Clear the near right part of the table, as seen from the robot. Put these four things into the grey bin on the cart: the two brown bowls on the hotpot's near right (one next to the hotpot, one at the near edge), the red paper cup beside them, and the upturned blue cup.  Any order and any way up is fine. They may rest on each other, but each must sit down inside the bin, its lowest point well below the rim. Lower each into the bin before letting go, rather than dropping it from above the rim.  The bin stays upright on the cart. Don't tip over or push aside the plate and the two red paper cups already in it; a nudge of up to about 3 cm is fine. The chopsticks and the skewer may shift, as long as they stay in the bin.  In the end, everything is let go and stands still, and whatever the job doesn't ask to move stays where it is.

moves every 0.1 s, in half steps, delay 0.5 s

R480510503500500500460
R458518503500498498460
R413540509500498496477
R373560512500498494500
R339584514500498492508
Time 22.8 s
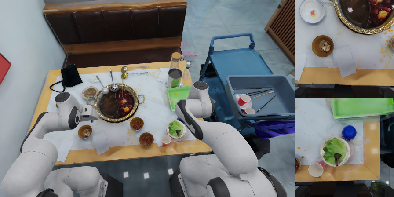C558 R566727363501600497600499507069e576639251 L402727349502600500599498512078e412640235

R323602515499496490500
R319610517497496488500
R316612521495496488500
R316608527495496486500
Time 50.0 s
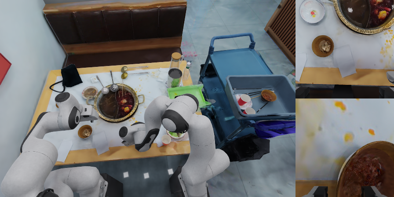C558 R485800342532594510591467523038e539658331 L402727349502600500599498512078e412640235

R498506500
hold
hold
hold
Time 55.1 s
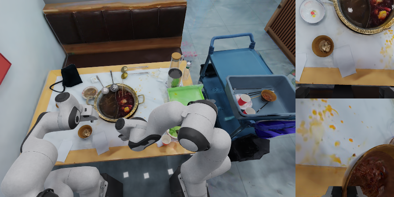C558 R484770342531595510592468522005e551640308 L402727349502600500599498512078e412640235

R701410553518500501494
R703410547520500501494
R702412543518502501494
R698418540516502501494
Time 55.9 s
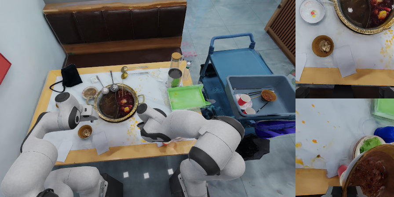C558 R525755358531595504592469522005e563634280 L402727349502600500599498512078e412640235

R692430534508502495494
R690434532508502493494
R690438532506504492494
R686438536506504492494
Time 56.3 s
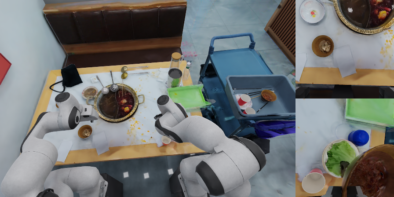C558 R549746366528596505594471520005e568634268 L402727349502600500599498512078e412640235

R686440540506502494494
R686444544506502494495
R685456548504502494495
R687466552502502494495
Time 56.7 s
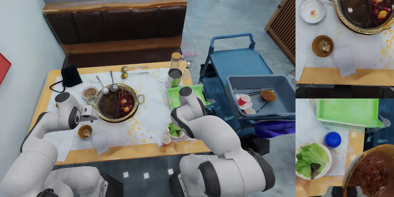C558 R578737372528596506594471518005e570635263 L402727349502600500599498512078e412640235

R689478556500502494495
R691484558500502494495
R695488558500502492495
R697490558500502492495
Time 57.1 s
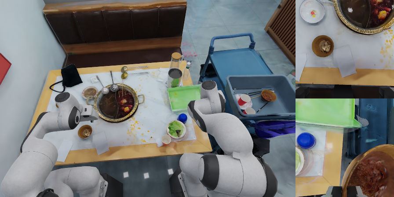C558 R606728376528596507594471515005e571635266 L402727349502600500599498512078e412640235

R697492556500502492495
R697494554500502494495
R695498552
R697500552
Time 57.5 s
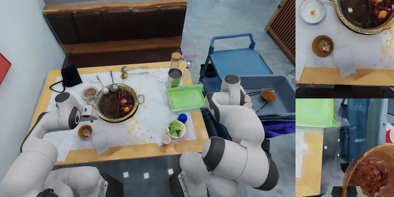C558 R634724382528596507595471513005e576633277 L402727349502600500599498512078e412640235

R699506550502502496495
R701508549502502494495
R703514547502502494495
R705516547502502494495
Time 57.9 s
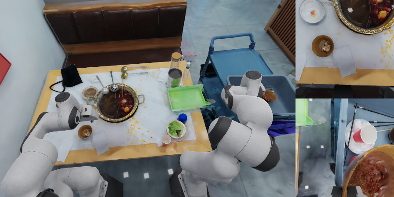C558 R666723387529595505595470512005e585635295 L402727349502600500599498512078e412640235

R706518543502504494495
R706520541
R692530540
R680540539
